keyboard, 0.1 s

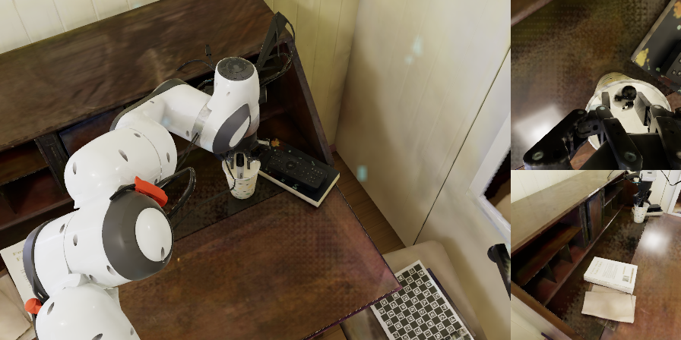R -35 1116 773, 0 100 7, 100 0 0, 30. Camera 1198, 0 83 56, 100 0 0

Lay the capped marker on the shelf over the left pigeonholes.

> x1
